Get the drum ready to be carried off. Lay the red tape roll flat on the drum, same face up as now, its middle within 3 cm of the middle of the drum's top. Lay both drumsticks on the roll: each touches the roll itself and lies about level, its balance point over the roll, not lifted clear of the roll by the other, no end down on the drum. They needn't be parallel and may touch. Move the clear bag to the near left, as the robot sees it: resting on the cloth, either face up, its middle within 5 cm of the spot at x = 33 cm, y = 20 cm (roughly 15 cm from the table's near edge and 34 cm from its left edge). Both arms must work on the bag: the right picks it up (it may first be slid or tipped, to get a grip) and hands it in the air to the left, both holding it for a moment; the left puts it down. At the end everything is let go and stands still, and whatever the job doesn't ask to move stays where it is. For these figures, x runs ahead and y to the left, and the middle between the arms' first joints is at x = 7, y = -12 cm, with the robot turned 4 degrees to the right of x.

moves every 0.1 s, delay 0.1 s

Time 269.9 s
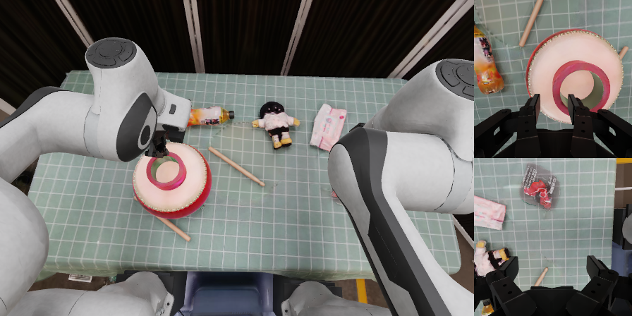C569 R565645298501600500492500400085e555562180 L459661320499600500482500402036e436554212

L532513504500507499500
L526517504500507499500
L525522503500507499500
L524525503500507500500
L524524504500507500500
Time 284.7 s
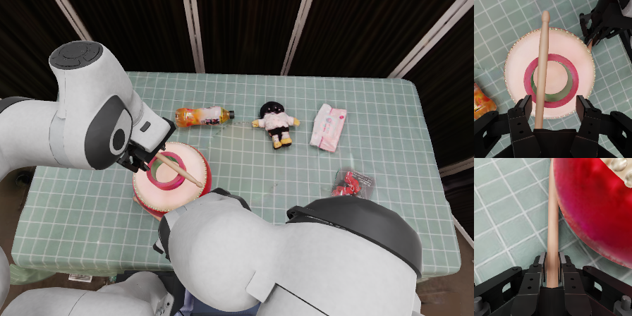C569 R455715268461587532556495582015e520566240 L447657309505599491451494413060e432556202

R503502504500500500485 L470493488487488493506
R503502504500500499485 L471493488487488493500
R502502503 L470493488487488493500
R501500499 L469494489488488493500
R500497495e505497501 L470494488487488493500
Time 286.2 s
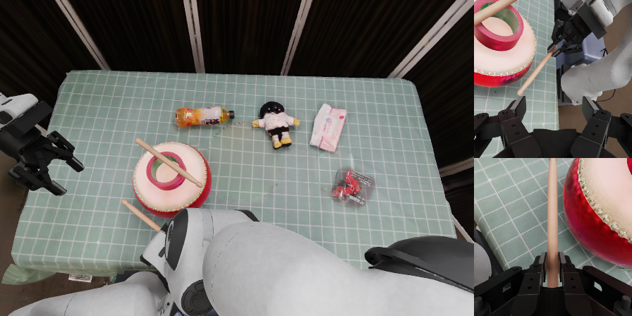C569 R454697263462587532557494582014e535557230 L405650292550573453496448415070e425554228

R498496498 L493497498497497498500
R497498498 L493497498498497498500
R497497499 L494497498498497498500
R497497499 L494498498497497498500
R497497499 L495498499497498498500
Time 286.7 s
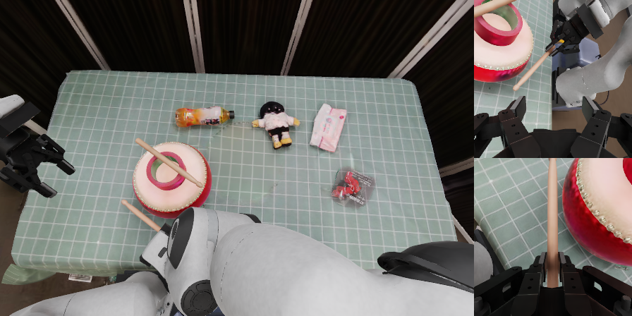C569 R455695262462587532556494582014e537557229 L401649290555569453499444417070e423554231

R498498499 L496498500498498498500
L498497501
hold
hold
hold
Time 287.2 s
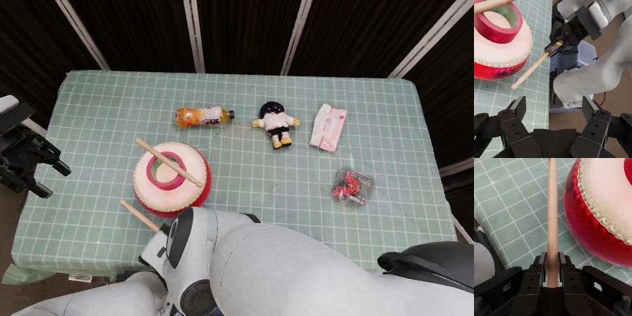C569 R454695262462587532556494582014e538556228 L400649290557567452500442419070e422554233

hold
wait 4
R501488501 L499500499497498499500
R501475503 L499500499494495497500
R503464505499501501490 L498500500493493496500
R506465505 L497499500492492496500
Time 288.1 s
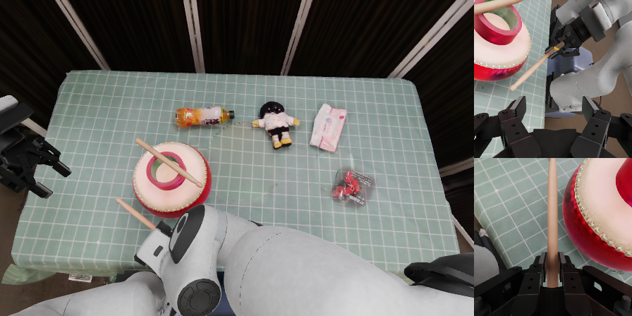C569 R453688263461586532557495582014e543555226 L400649289561562452502437422070e421555236

R505467505 L498498500492492496500
R503481502 L498499500495495498500
R504480504 L498500500495495498500
R505475509499500500490 L499498500493493497500
R506465514 L497498500491491495500
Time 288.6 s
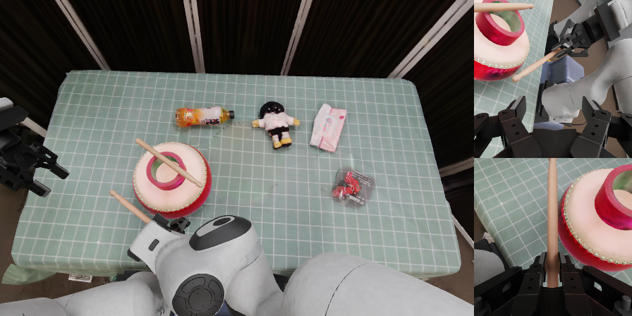C569 R454674266460586531557496582014e560553219 L399648289570553453507428431070e418557242

R510473518498500500490 L496500500490489495500
R510482524 L497498500488488494500
R506492519 L498498499493493496500
R506496518 L497499500493493496500
R508499522 L499497501489490496500
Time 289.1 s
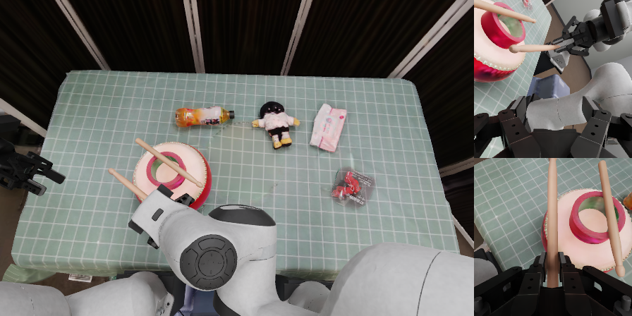C569 R458662276459586530557498582014e574555221 L398648289582538458511417446070e413560250

R512499534499500500490 L496498499487486493500
R510500534 L494500499487487493500
R507507526 L497498501488488494500
R505509523499500500490 L498498501489490495500
R504508516 L498499500492492497500
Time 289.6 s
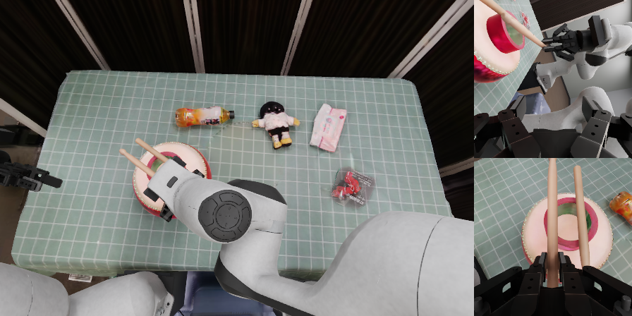C569 R463662290459587529558499582014e574555225 L396647288594520471510406468070e408564255

R501510507 L498499500494493497500
R500513502 L499499500494494497500
R499515500 L498499500494494497500
R500511501 L498500500495495498500
R501507501 L500499500496496498500
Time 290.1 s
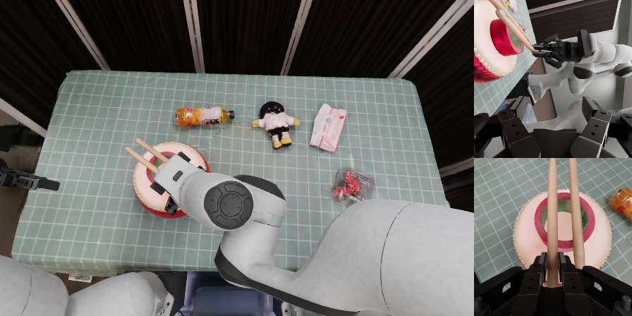C569 R464668293459587529557500582014e568555228 L395647288597512481508402481070e405566257

R501507501 L500499499494495497500
R500508501 L498500500491492496500
R500508501 L497500500491491496500
R500505500 L497499500492491496500
R500503500 L499498500492491496500
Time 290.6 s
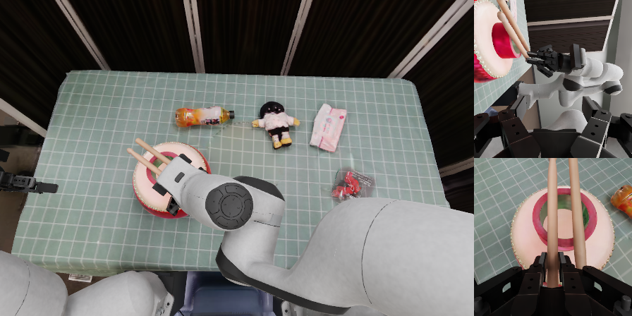C569 R464671293459587529557500582014e565554229 L394646288600503493502400495070e403567257

L499499500495495497500
hold
hold
hold
hold
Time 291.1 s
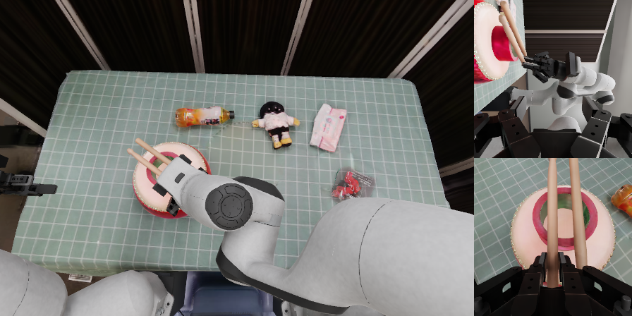C569 R464671293459587529557500582014e565554229 L393646288600500498500400500070e402567257

hold
hold
hold
R501500501500500500521
R501500501500500500521
R500499500500500500521
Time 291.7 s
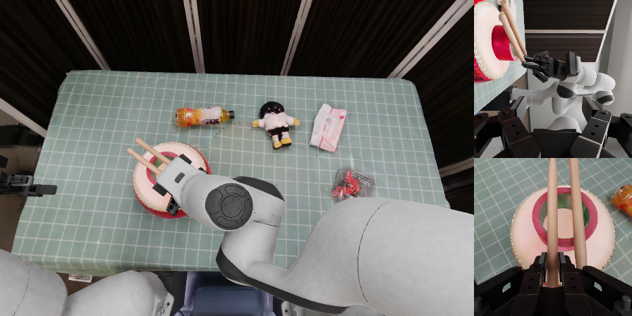C569 R464671293459587529558500582019e565554229 L393646288600500498500400500070e402567257

R499499499500500500512
R499485499
R500471500
R505461500498508500500
R509463499495515500500
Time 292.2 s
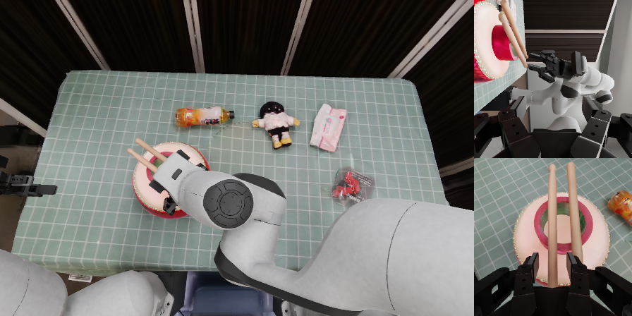C569 R464664294459586529560501580035e571555227 L393646288600500498500400500070e402567257

R519484500495516499500
R528501501495514500500
R535513502496513500500
R533510501497512501500
R532508502497513501500
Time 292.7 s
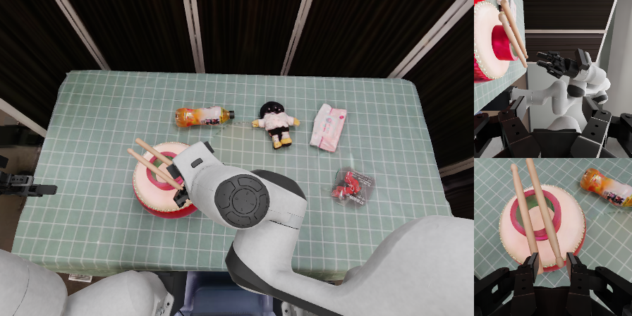C569 R476660295467589531579507561035e584557220 L393646288600500498500400500070e402567257

R533509502496513500500
R533510501496513500500
R532509501497513500500
R533510502497513501500
R533510501496513501500
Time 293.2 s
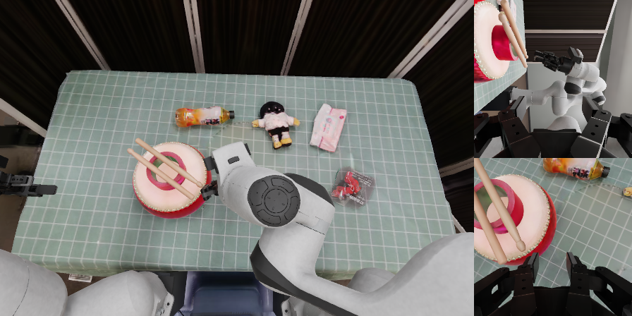C569 R493666297475591532591512539035e590560213 L393646288600500498500400500070e402567257

R532509501496512500500
R532509502496513500500
R532510502497513500500
R533510502497513501500
R533510501496513501500
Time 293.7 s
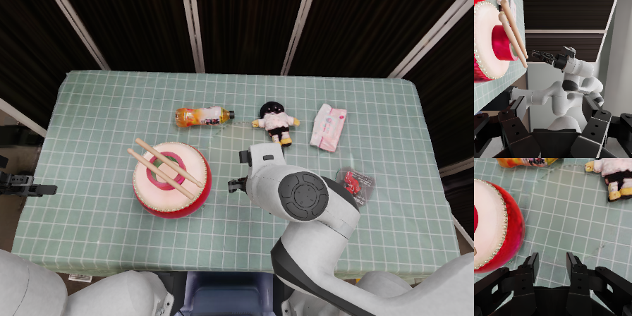C569 R510671298482593531598514514035e594562206 L393646288600500498500400500070e402567257

R533510502496512501500
R532510502496512500500
R531510502496513500500
R532510501496513500500
R532510502497513501500
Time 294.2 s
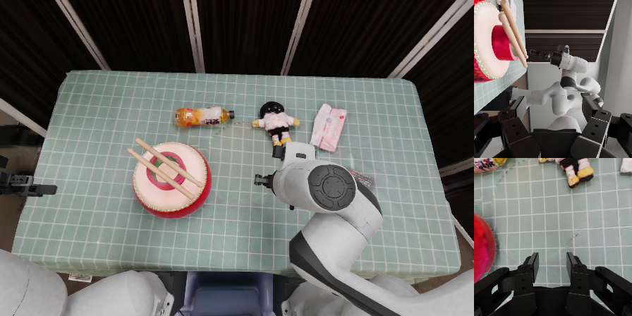C569 R527677300488595527598515489035e594563200 L393646288600500498500400500070e402567257

R533511502497513501500
R531511502496512500500
R531511503496512500500
R531510503496513500500
R533510503496513500500
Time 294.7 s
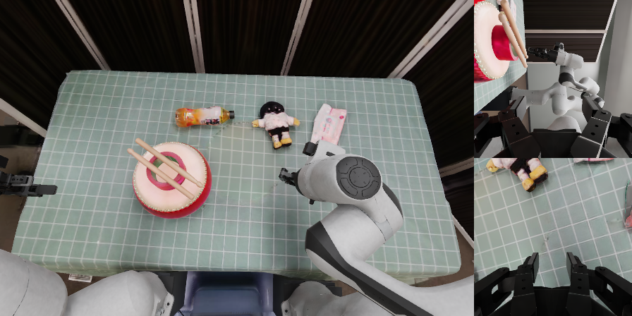C569 R544682301493597523592515464035e592563197 L393646288600500498500400500070e402567257

R532511503496513500500
R532511504496513500500
R531511504496512501500
R531511503496512501500
R531510503496513501500
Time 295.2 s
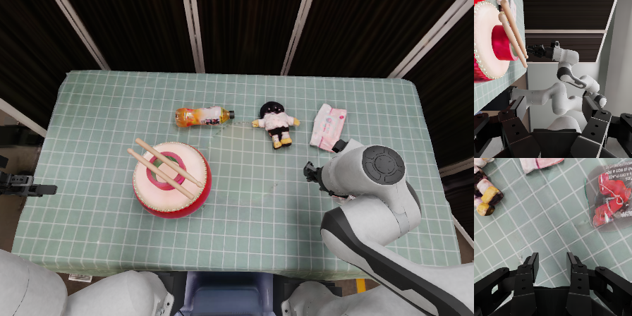C569 R561688302497599516581512442035e588560201 L393646288600500498500400500070e402567257

R531510503497513500500
R531511504497513501500
R531512503496513501500
R531511504496512501500
R530510505496512500500
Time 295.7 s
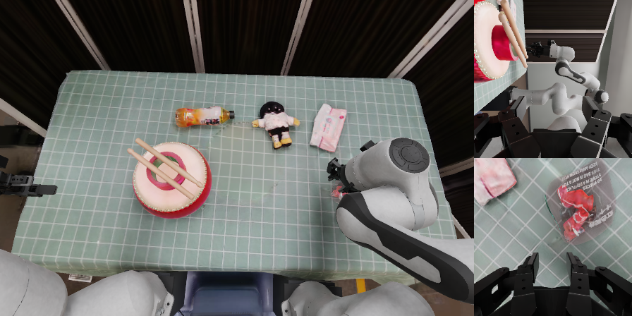C569 R578694303500600510563508423035e585558209 L393646288600500498500400500070e402567257

R529510504496512501500
R517507502497507501500
R514505503498506501500
R514506501498507501500
R519507502498507500500
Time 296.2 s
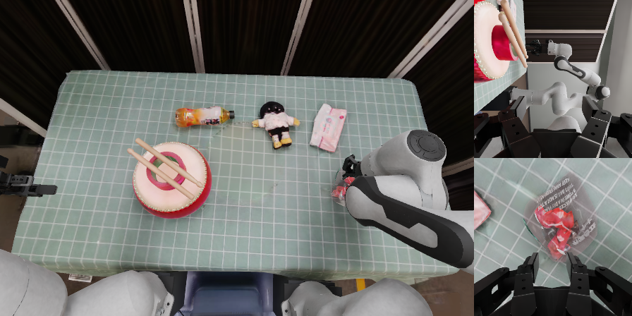C569 R590697305500600504549504413035e582557218 L393646288600500498500400500070e402567257

R511505503499504500500
R507504502499503500500
R508503501499504501500
R508503501499503501500
R506502501499502500500
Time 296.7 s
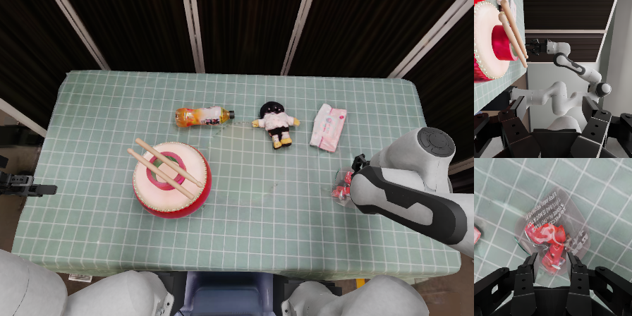C569 R597700305500600502541502409035e579556224 L393646288600500498500400500070e402567257

R505503500499503500500
R506503501499503500500
R507503501499502500500
R503501501
hold
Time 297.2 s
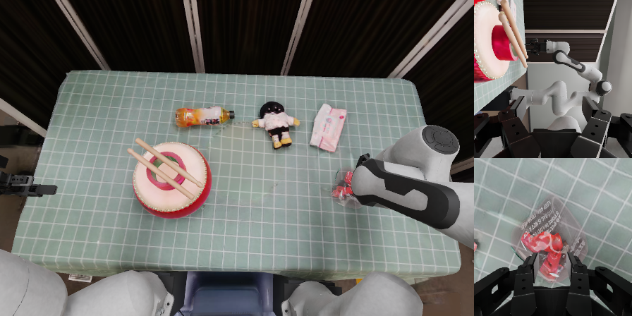C569 R600701306501600500537500407035e577556228 L393646288600500498500400500070e402567257

hold
hold
hold
hold
hold
hold
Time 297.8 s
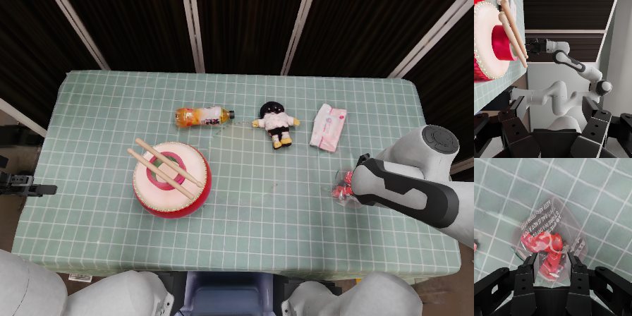C569 R600701306500600500537500407035e576556228 L393646288600500498500400500070e402567257

hold
R501500500e499500501
R501498501e497500501
R502496503e495499501
R503495504501500499500e491498502
R504496503e488498503
R504497502501500498500e486498505
R504498502e486498506
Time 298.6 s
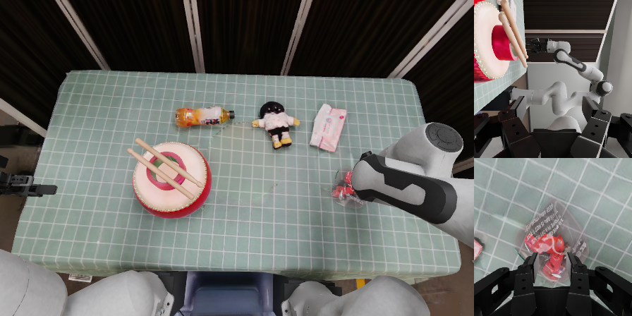C569 R601699307501600501537501407035e574555228 L393646288600500498500400500070e402567257

R503500502501500498500e487499508
R501503500e488500510
R500506499e489500511
R499508498e491501513
R498509499499500500500e493502514
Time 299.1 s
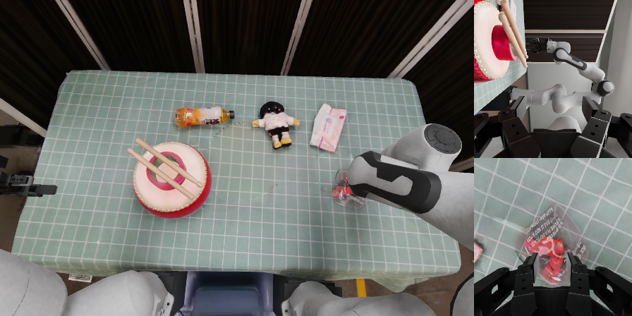C569 R602699307503600502537501407035e568555231 L393646288600500498500400500070e402567257

R496510498498500501500e495502513
R496511498e497503513
R497510499499500502500e499503511
R497509498e501502509
R498507499e502502506
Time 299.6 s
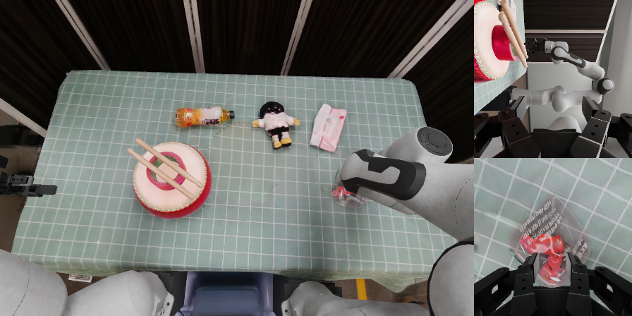C569 R600704306501600500537500407035e566556236 L393646288600500498500400500070e402567257

R499504500e502501504
R499503500e502501502
hold
hold
hold
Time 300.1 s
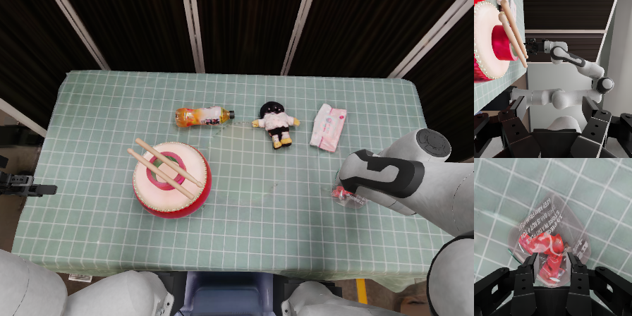C569 R600705306501600500537500407035e567556237 L393646288600500498500400500070e402567257

hold
hold
hold
hold
hold
R499509500500500501540
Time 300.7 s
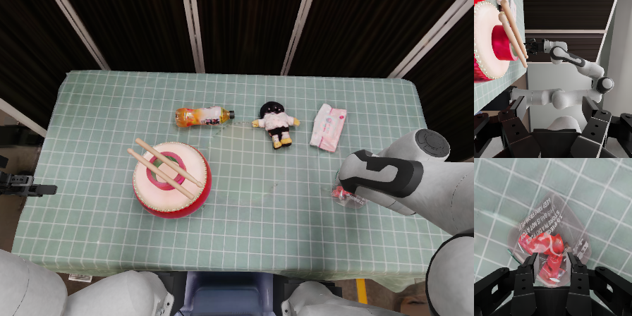C569 R599705306501600500537500407035e567557239 L393646288600500498500400500070e402567257

R499518500500500501540
R500524500500500500540
R500522502500500500537
R499515502500500501527
R499512501500500501518
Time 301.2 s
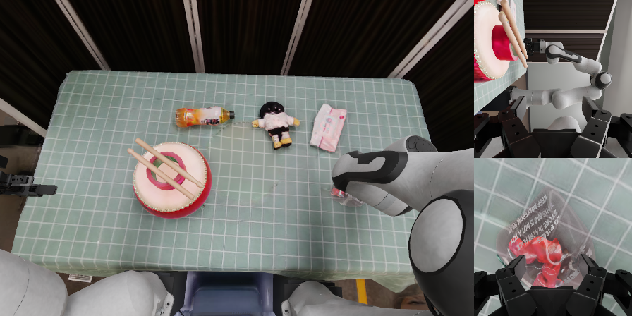C569 R599714305500600500536500407071e567560247 L393646288600500498500400500070e402567257

R500510501500500500509
R500509500
R504506491
R509504483
R514502472500501500500
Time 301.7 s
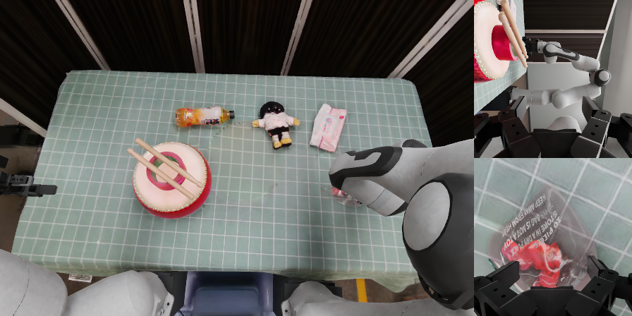C569 R601718303500600500536500407085e569561251 L393646288600500498500400500070e402567257

R516500469500502500500
R516499468500502501500
R516499469500502501500
R516500469
R516500469500502500500
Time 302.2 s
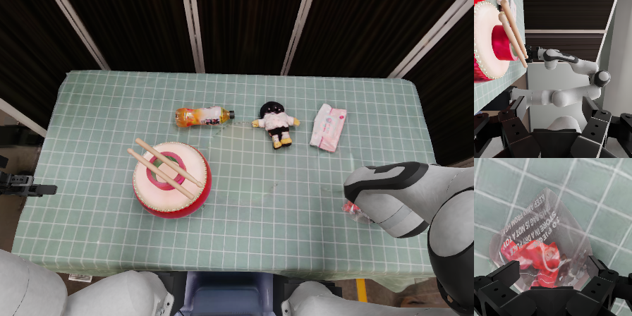C569 R609718289500600500533500405085e572560246 L393646288600500498500400500070e402567257

R516500469
R516500469500502500500
R516500469
R516500469500502500500
R516500469
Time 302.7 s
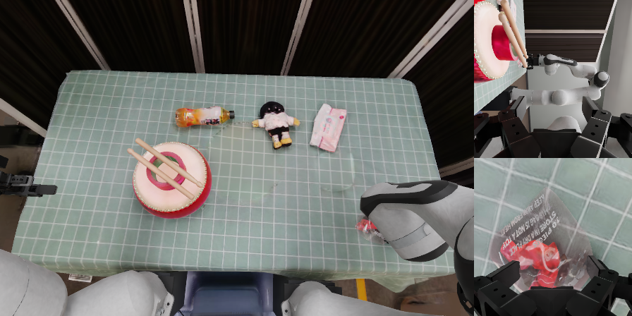C569 R619718272500600500528500404085e576559240 L393646288600500498500400500070e402567257

R516500469500501501500
R516499469500502501500
R516499469
R515500470500502500500
R515500470
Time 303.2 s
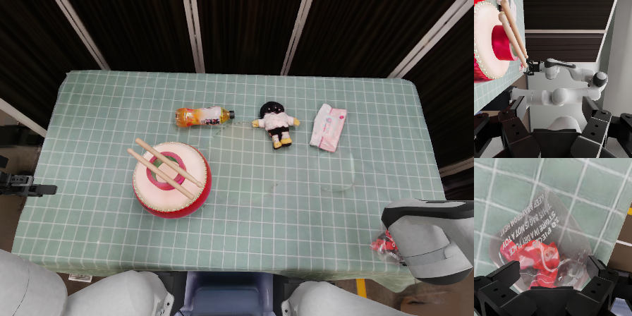C569 R627718258500600500525500403085e580558236 L393646288600500498500400500070e402567257

R516500471500501500500
R515500471500502501500
R509489484501501501500
R503478494
R498479499510500503500
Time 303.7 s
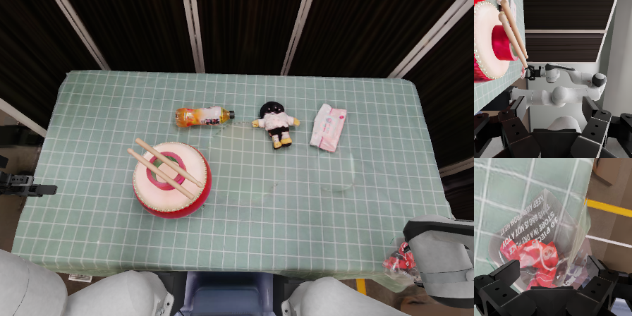C569 R634716245500600500523500403085e581558230 L393646288600500498500400500070e402567257

R497490493517500505500
R502499488522500505500
R503497491525499505500
R503494493528500505500
R504494491528500504500
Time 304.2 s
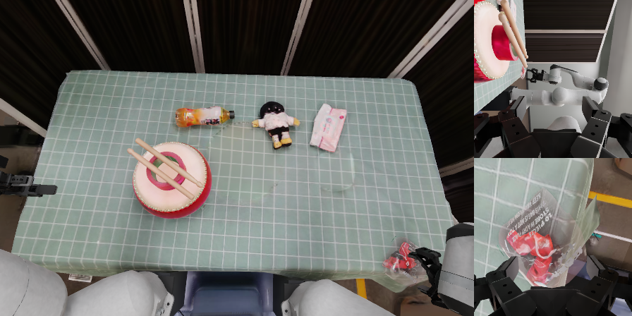C569 R634712242493597522521523405085e578556223 L393646288600500498500400500070e402567257

R506495491525500503500
R505499491520499504500
R503501494518499505500
R504500493519500504500
R504501490520500503500
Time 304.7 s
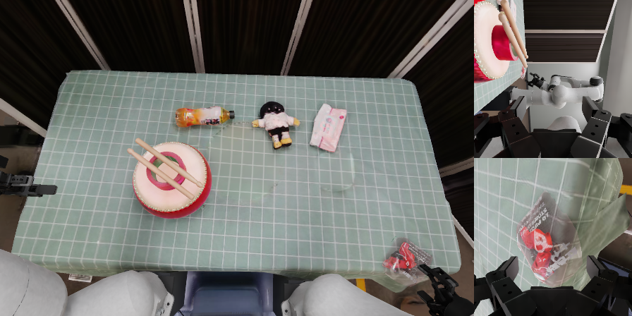C569 R635710237486580558518560422085e588559223 L393646288600500498500400500070e402567257

R504502490520499504500
R505504490519499504500
R506506491519500504500
R505506493520500504500
R504507492520500504500
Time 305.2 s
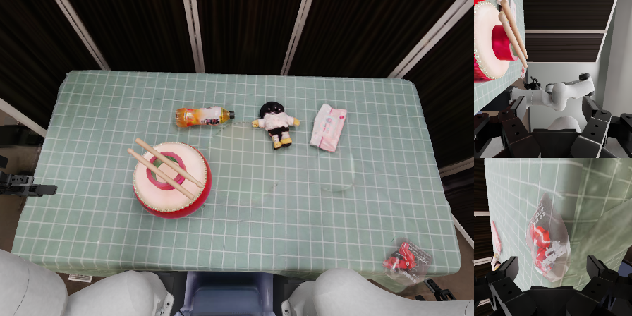C569 R636712231481555582512584447085e610573225 L393646288600500498500400500070e402567257

R505506496520500504500
R503505499520500503500
R501504507518499503500
R500504511514499503500
R500502514511500502500
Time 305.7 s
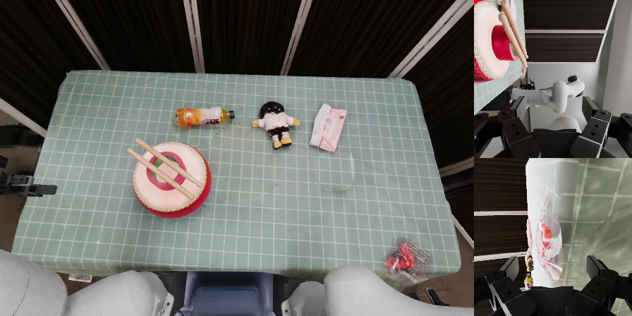C569 R636716230478524595505597477085e628593216 L393646288600500498500400500070e402567257

R501500508507500500500
R501499505506501500500
R501498505506501500500
R500499508507500501500
R500501508506500501500
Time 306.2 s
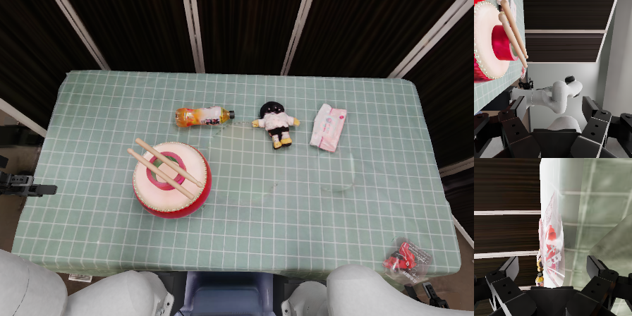C569 R635716234477512597502599488085e631599213 L393646288600500498500400500070e402567257

R501500508507500501500
R502499505505501500500
R502499502
R502498500
R502497501
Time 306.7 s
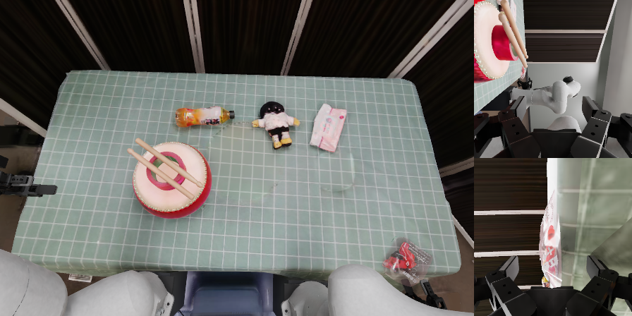C569 R635717237477506597500600494085e633603212 L393646288600500498500400500070e402567257

R502497501
R502497501
R501498501
hold
hold
